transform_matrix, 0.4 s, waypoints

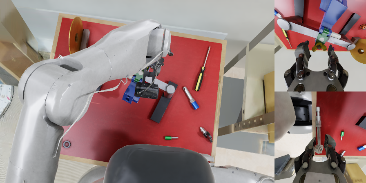R 146 -78 54, 0 26 -96, 100 5 1, 29. L 451 40 138, -2 1 -100, -2 100 2, 58. Camera 179 26 1255, 16 2 -99, 13 -99 0
right matrix: -0.054 0.999 0.000 0.146 0.963 0.052 0.265 -0.078 0.264 0.015 -0.964 0.054; gripper: 0.029
left matrix: -1.000 -0.019 -0.024 0.451 -0.020 1.000 0.015 0.040 0.024 0.015 -1.000 0.138; gripper: 0.058

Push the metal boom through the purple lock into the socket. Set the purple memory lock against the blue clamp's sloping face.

right matrix: -0.059 0.998 -0.013 0.141 0.967 0.060 0.246 -0.082 0.247 0.001 -0.969 0.049; gripper: 0.028
left matrix: -1.000 -0.023 -0.015 0.454 -0.023 1.000 0.013 0.039 0.015 0.013 -1.000 0.140
